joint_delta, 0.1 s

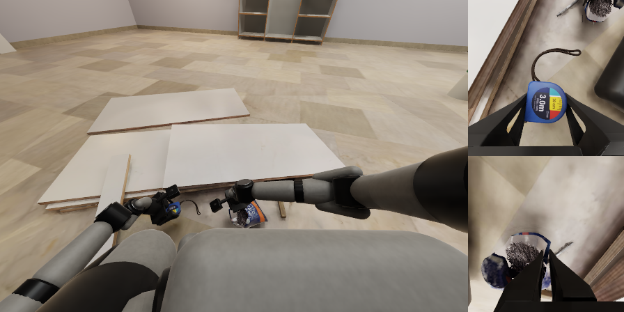R joints -34 13 -83 -86 -29 48 -56, 374 46 70, -1 2 -100, 92 39 0, 9. L joints 51 67 36 -132 13 24 -53, 338 305 120, 27 -42 -87, -85 -53 0, 60. Torso joints 11. Base. Camera 63 59 738, 69 -1 -72, 1 -100 2

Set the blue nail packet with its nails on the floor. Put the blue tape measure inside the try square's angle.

R500500500500500500500491 L500500500500500500500459 B495492500
